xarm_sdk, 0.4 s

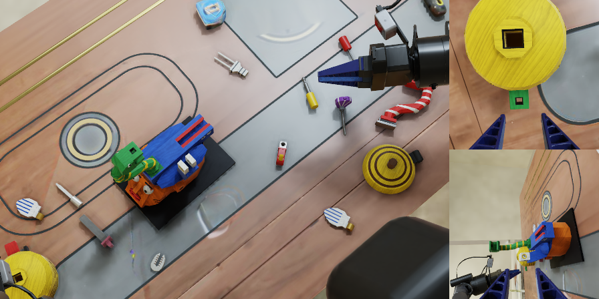R 426 -277 184, 64 75 -18, -4 -20 -98, 26. L 426 378 84, 30 -8 -95, -25 -97 0, 36. Camera 142 183 1201, 26 -21 -94, -63 -78 0
right.set_servo_cartesian([425.5, -277.2, 184.3, -100.3, -5.9, -39.6])
right.set_gripper_position(211)
left.set_servo_cartesian([425.9, 377.9, 84.2, 180.0, -18.3, -14.3])
left.set_gripper_position(294)

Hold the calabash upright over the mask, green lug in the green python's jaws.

right.set_servo_cartesian([425.5, -277.1, 184.4, -100.3, -5.8, -39.7])
right.set_gripper_position(203)
left.set_servo_cartesian([423.6, 382.8, 80.1, 180.0, -18.3, -13.7])
